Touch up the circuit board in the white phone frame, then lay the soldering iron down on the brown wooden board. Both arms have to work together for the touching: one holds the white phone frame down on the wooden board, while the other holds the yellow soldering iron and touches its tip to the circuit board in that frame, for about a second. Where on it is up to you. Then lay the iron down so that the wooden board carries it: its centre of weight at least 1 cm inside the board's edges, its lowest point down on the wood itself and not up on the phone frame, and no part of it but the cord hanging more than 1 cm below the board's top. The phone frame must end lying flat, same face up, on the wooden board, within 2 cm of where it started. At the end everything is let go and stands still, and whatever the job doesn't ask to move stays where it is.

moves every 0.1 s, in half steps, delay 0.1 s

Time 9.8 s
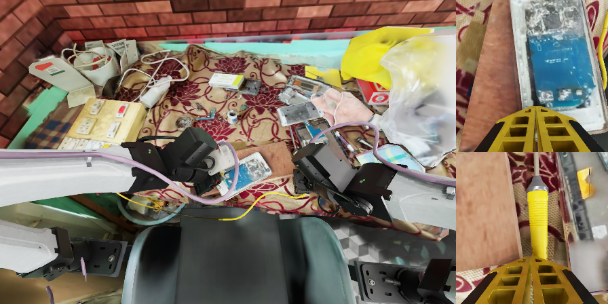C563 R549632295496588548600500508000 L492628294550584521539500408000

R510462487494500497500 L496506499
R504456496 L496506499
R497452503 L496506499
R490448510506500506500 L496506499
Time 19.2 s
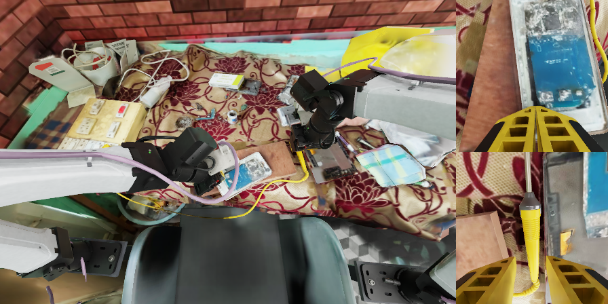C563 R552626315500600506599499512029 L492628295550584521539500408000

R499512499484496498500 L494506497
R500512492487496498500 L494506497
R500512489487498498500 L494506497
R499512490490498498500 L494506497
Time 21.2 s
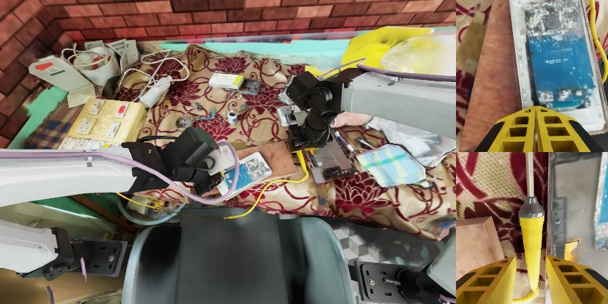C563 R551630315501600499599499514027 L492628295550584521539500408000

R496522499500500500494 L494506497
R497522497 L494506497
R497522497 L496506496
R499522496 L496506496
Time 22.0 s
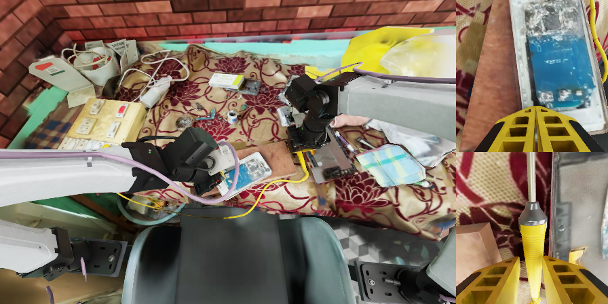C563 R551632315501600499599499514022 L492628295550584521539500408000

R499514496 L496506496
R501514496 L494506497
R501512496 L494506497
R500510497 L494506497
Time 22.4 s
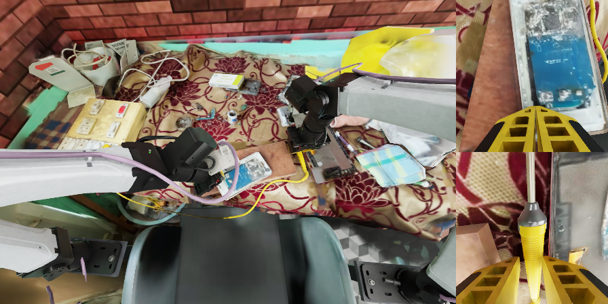C563 R551633315501600499599499514022 L492628295550584521539500408000

R499506499 L496506496
L496506496
L496506496
L494506497
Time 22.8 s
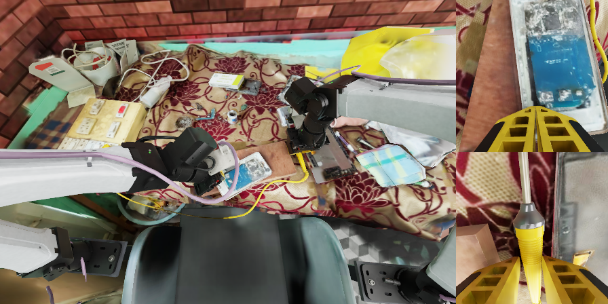C563 R551634315500600499599500514022 L492628295550584521539500408000

L494506497
R501502499499502499478 L494506497
R501502499499502499478 L494506497
R501502499499500499482 L496506496
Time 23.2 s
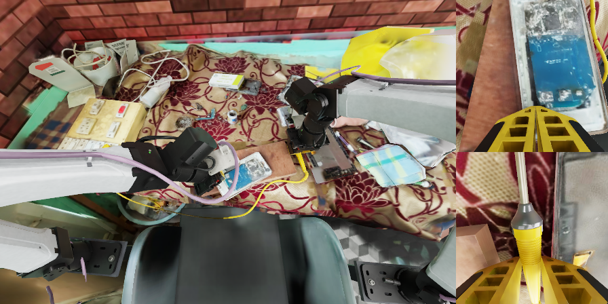C563 R551634315500600499599500514019 L492628295550584521539500408000

R501502499499500499482 L496506496
R501502499499500499482 L496506496
L494506497
L496506499
L494506497
L494506497
L496506496
L496506496
L496506496
R501496499 L494506497
R501490499 L494506497
R500480500 L494506497
R501470499 L494506497
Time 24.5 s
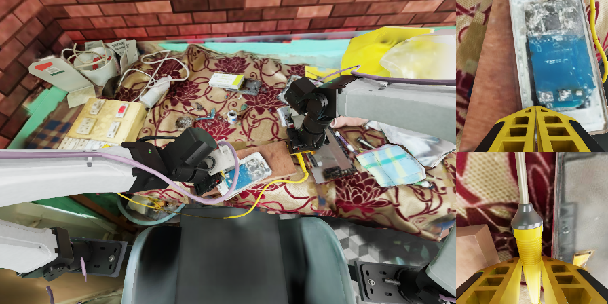C563 R551634315500600498599500513019 L492628295550584521540500408000

R501458499 L496506496
R500446500 L496506496
R496436507506500503490 L496506496
R494428511508500503490 L494506497
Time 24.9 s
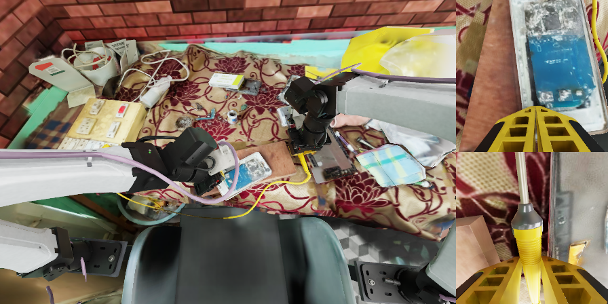C563 R552631313503600494599498513019 L492628295550584521540500408000

R494438511510500504490 L494506497
R496446510510500504490 L494506497
R494454508510498504490 L494506497
R493454510511498506490 L496506496
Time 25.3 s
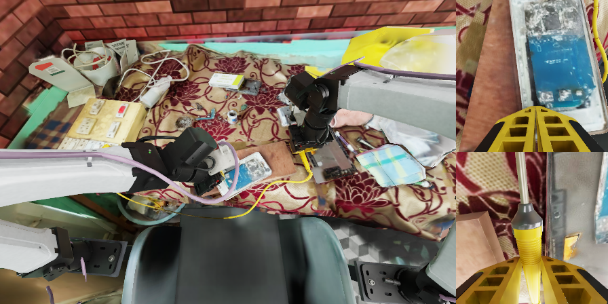C563 R552629313504600493599497513019 L492628295550584521540500408000

R493454513511498506490 L496506496
R491456514513498507490 L494506497
R491458514513498507490 L494506497
R493464510511498506490 L494506497
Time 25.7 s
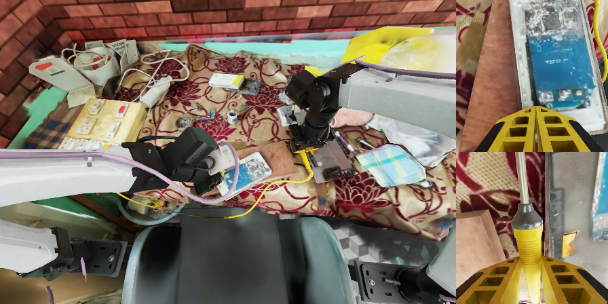C563 R552627314503600495599498513019 L492628295550584521540500408000

R494476508507498504490 L496506496
R496492504 L494506497
R499504501 L496506496
R500508497 L494506497
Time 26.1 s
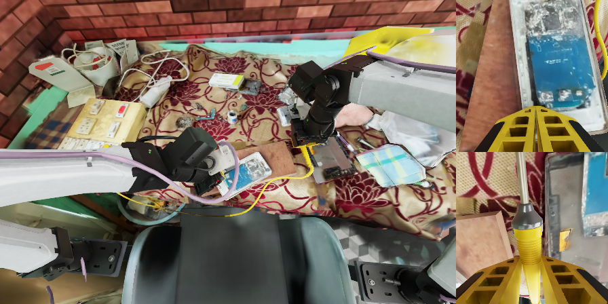C563 R551623315500600499599500513019 L492628295550584521540500408000

R500508497 L496506496
R500506497 L494506497
R500506497 L494506497
R500506497 L494506497
R500506497 L496506496
R500506497 L496506496
R500506497 L494506497
R501506499 L494506497
R501506499 L494506497
R500506497 L496506496
R501506499 L496506496
R501506499 L496506496
R501506499 L494506497
R495500483496492499490 L494506497
R490494470493482496490 L494506497
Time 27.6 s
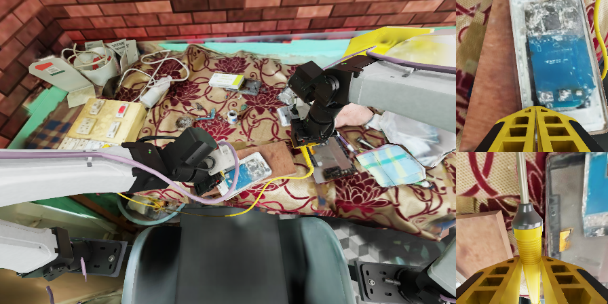C563 R551623315501600499599500514019 L492628295550584521540500408000

R482486450489468494490 L496506496
R481478435486458491490 L496506496
R481470426485452490490 L494506497
R485464425485452490490 L494506497
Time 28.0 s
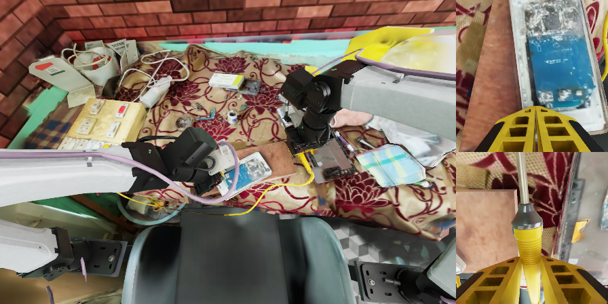C563 R547623308504600494596498529019 L492628295550584521540500408000

R488456425486450491490 L494506497
R490450426487450490490 L496506496
R490446426489450491490 L496506496
R491444428489450491490 L494506497
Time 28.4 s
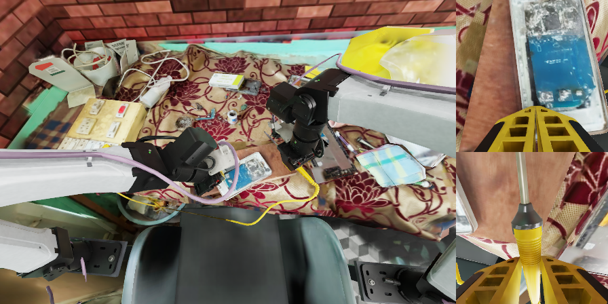C563 R543621295512598487583497555019 L492628295550584521540500408000

R490444429489450491490 L494506497
R491444431487450490490 L494506497
R491452436490458493490 L496506496
R494460442492466494490 L496506496
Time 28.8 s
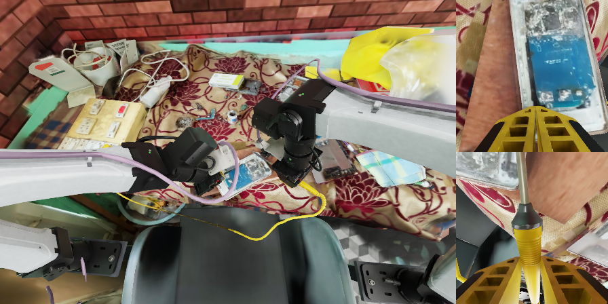C563 R539617286519597484569499573019 L492628295550584521540500408000

R499468450493476496490 L496506496
R503470458496480496490 L494506497
R509472469497488497490 L494506497
R510478473497492497490 L494506497
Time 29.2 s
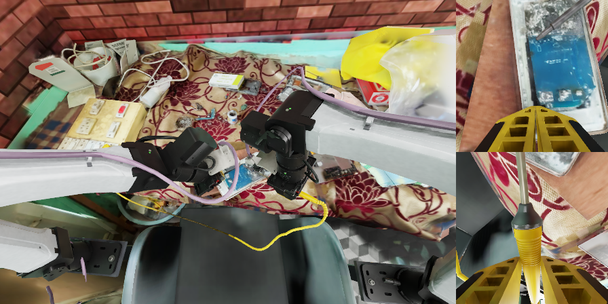C563 R536616278522596484557500582019 L492628295550584521540500408000

R513482476 L494506497
R510486476 L494506497
R507488476 L496506496
R503488477 L496506496
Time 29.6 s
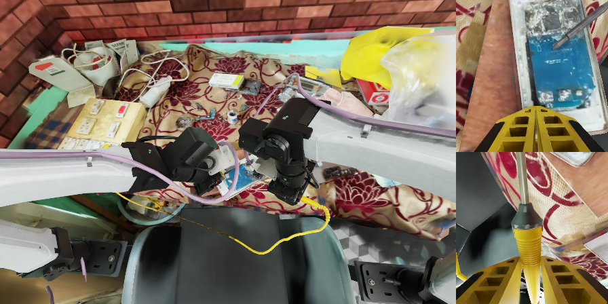C563 R537617276525595483555500583018 L492628295550584521540500408000

R500488480 L496506496
R500484486 L494506497
R502482490 L494506497
R504482493 L494506497
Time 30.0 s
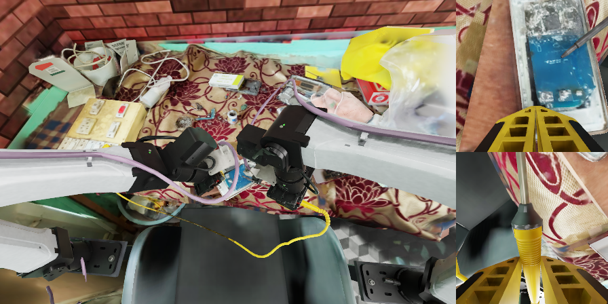C563 R537618274525595484554500584018 L492628295550584521540500408000

R506482494 L494506497
R506482494 L496506496
R504482496 L496506496
R504488496 L496506496
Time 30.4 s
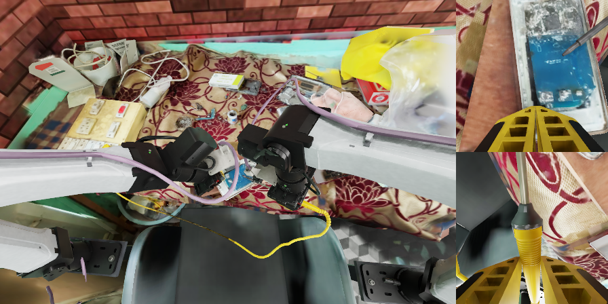C563 R537617274524596485555500584018 L492628295550584521540500408000

R504494496 L494506497
R504498496 L494506497
R504498496 L494506497
R501500496 L496506496
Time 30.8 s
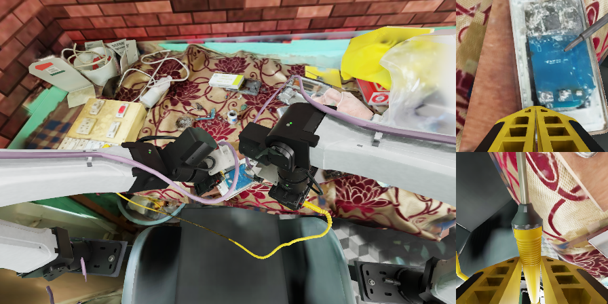C563 R537615274524596485556499583018 L492628295550584521540500408000

L496506496
L494506497
L494506497
L494506497
L496506496
R496506504497500497490 L496506496
R494510506497500494490 L496506496
R490514507496500493490 L494506497
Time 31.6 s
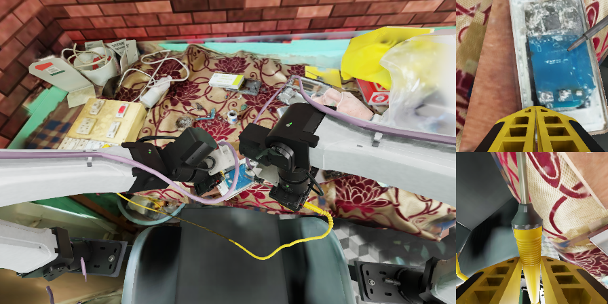C563 R537615273524596484556500583018 L492628295550584521540500408000

R490522507496500493490 L494506497
R496528504497500494490 L494506497
R497528503 L494506497
R499526504 L494506497
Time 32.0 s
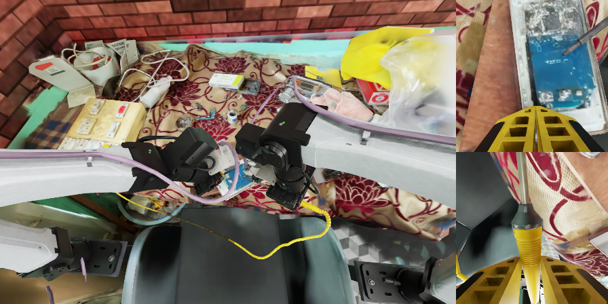C563 R536616274526595483556500583018 L492628295550584521540500408000

R499526504 L496506496
R497526503 L496506496
R496524504 L496506496
R496522504 L494506497
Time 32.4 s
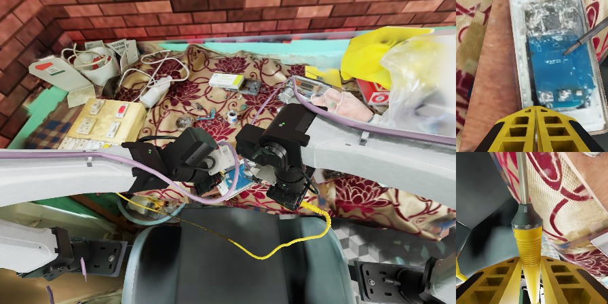C563 R537616274526595483556500583018 L492628295550584521540500408000

R497522506 L494506497
R499522504 L494506497
R499520504 L494506497
R500514503 L496506496
R500512503 L496506496
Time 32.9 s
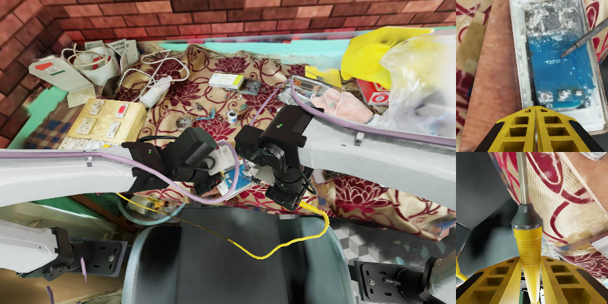C563 R536618274526595483556500583018 L492628295550584521540500408000

R500512503 L496506496
R500510500 L494506497
R500506500 L494506497
L494506497
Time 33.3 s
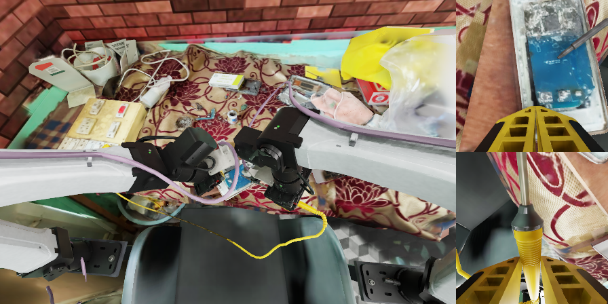C563 R536619274526595483556500583018 L492628295550584521540500408000

L496506496
L496506496
L496506496
L494506497
L494506497
L494506497
L496506496
L494506497
L494506497
L494506497
L496506496
R499482501501500504490 L496506496
R497466503506500509490 L496506496
R497456514511508514490 L494506497
R497444528515516519490 L494506497
R497448548520530520490 L494506497
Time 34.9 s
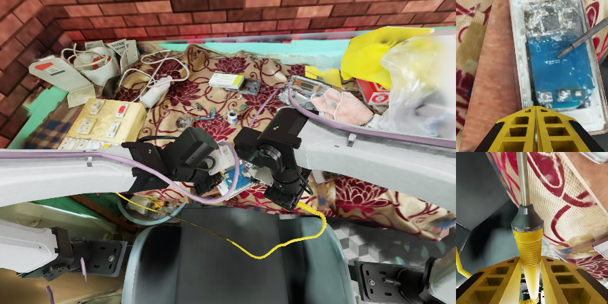C563 R536619274526595483557499582018 L492628295550584521540500408000

R498454564521542521490 L496506496
R496464576522550520490 L496506496
R492466581522552520490 L496506496
R488468579524550522490 L494506497
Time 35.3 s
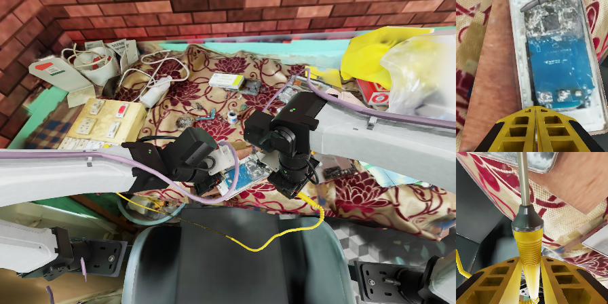C563 R538617283518597485574496567018 L492628295550584521540500408000

R488472579522550520490 L494506497
R489478578521552519490 L500492500
R488480582521552519490 L507478502
R488502585521552519490 L511458503
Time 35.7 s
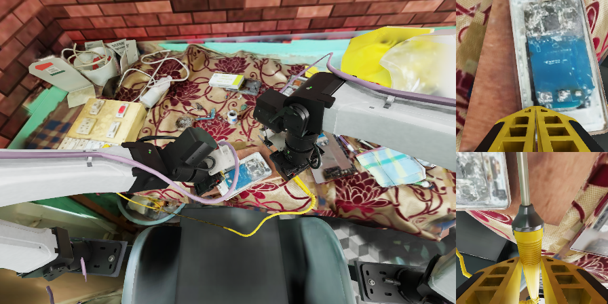C563 R538616291511599489587496549018 L492628295549584521540500408000

R489520586520550517490 L514440506
R488516565517536514490 L515440507
R487518549514522511490 L508430503504502496500
R487516532511512509490 L499426499504502496500
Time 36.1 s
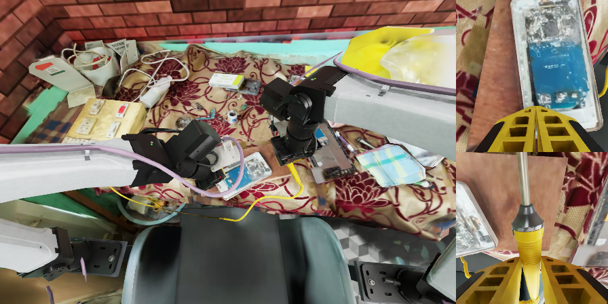C563 R538620301505600494596497529018 L493625295546587519540499408000

R490518527508506509490 L497416497504502493500
R491518523507504507490 L501406501509500489500
R493510521507502507490 L506412503509500486500
R491500520507502507490 L503424503509502489500
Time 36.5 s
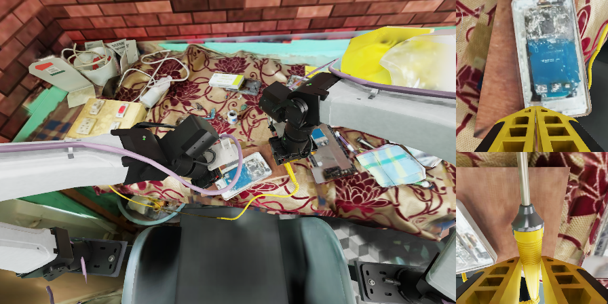C563 R537625303504600495597497526018 L491619294545588518540499408000

R493492518507502507490 L500434503507502490500
R494490517506502506490 L500434503507502490500
R496490515506502506490 L500432503507502487500
R496490515506502506490 L503428503509502486500
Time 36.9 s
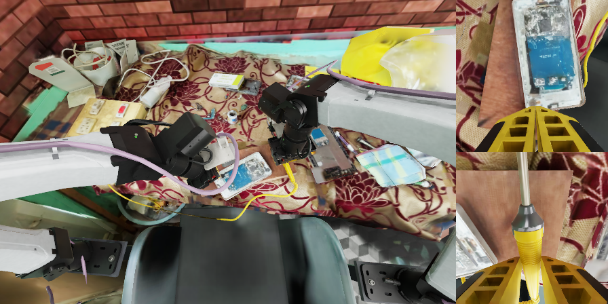C563 R537625303504600495597497526018 L489618292543589517540498408000

R496490515506502506490 L501428504510502487500
R496490513504502504490 L504436504510502487500
R497490508 L506442506510502487500
R494490506 L508446509510502487500
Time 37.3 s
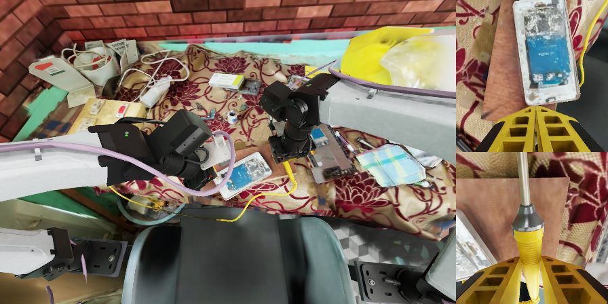C563 R537625304503600496597498525018 L488615292544588517540499408000

R496490504 L508448509510502487500
R496490504 L508448509510502487500
R497492503 L508448509510502487500
R497494503 L510454507509500489500
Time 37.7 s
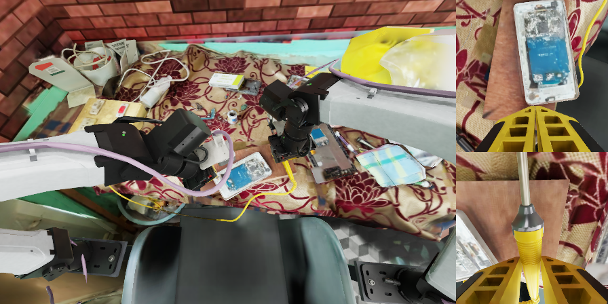C563 R537625305502600497597499525018 L488614292545588518540499408000

R499494501 L508470509506500492500
R499496501 L506488506
hold
hold
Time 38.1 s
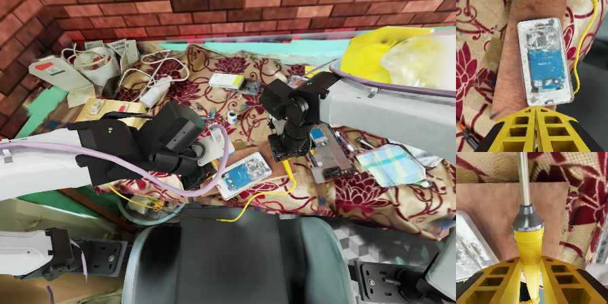C563 R536624305502600497597499524018 L489609293548585521539500408000

hold
R501506499
R500514497497500500490
R500518497
R501524496
R503528494
R506530494
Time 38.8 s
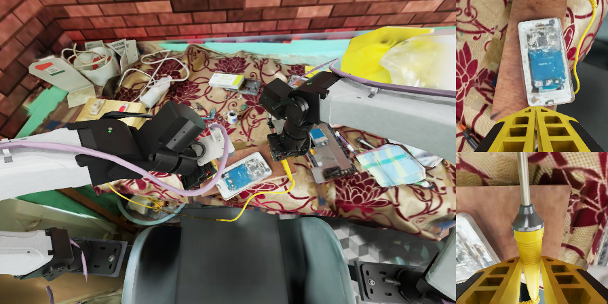C563 R536624306500600498597500524018 L489609293549585521539500408000

R509534492494500494490
R509536492494500494490
R509536489493500496490
R509536489493500496490
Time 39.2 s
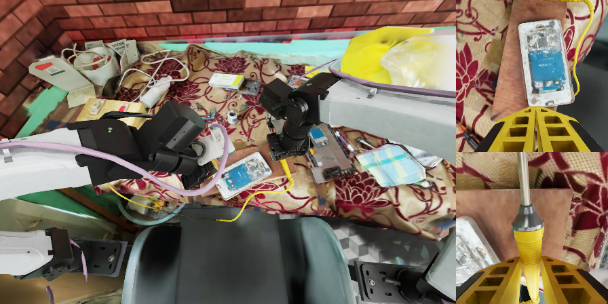C563 R535625306500600499597501524018 L489608293549585521539500408000

R510534487492500494490
R511532489493500493490
R511532489493500493490
R511532489493500493490
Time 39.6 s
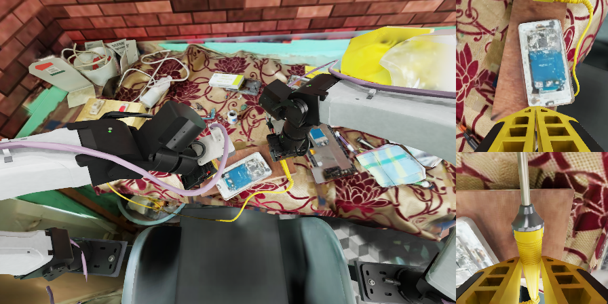C563 R535626306500600499597501524018 L489608293549585521539500408000

R509528489493500496490
R506518492
R503508497
R503506497
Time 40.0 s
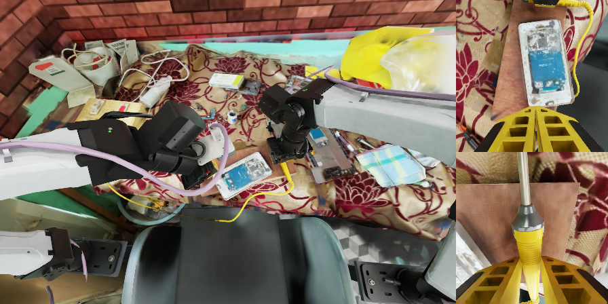C563 R536628305501600496597500524018 L489608293549585521539500408000

R503506497
R503506497499498499514
R501506496499498499511
R501506496499498499509
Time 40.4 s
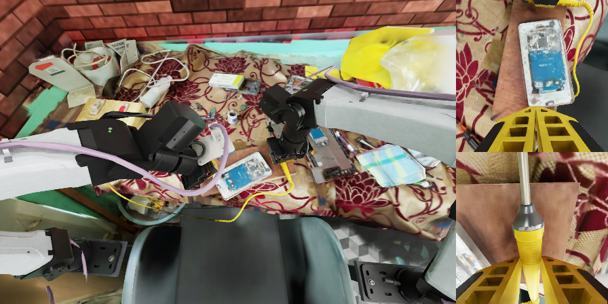C563 R537629304501600495597500524029 L489608293549585521539500408000

hold
R497496503
R497496503
R497474503
R497450503
R503416500
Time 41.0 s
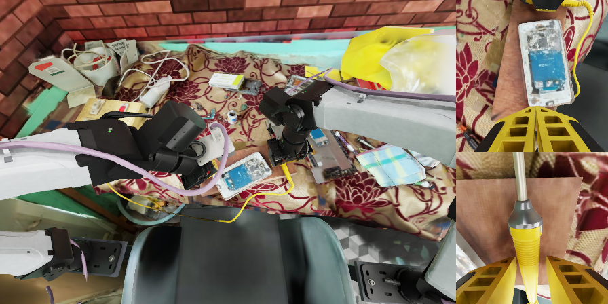C563 R537628304502600495597499524029 L489608293549585521539500408000

R507392496
R523388481
R537386469
R534408472
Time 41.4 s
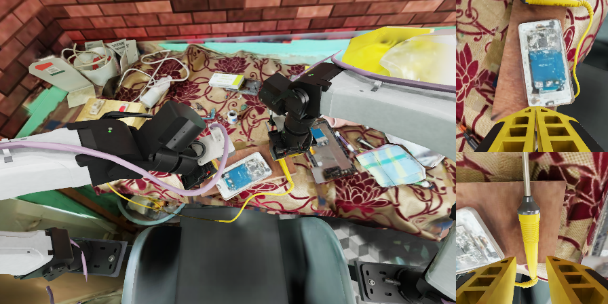C563 R537618304502600494597499524029 L489608293549585521539500408000

R524432485
R513458493
R507468496
R506468500
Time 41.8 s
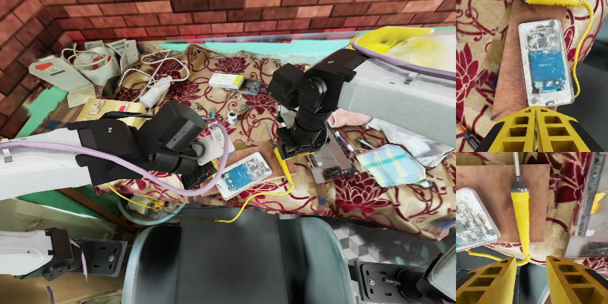C563 R540613302503600493597499524029 L489608293549585521539500408000

R504470501
R503470503506500503500
R501474501506500503500
R501482501
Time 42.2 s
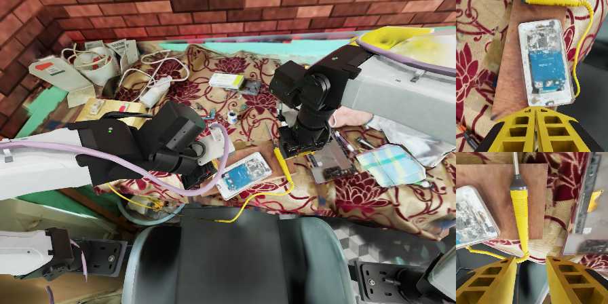C563 R540611302502600494597499524029 L489609293549585521539500408000

R500494500
hold
R501506501
R501504501
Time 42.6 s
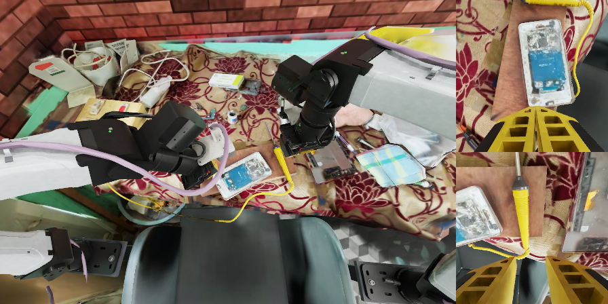C563 R540609302501600495597500524029 L489609293549585521539500408000

R500504500
R500504500
R500504500
R500504500
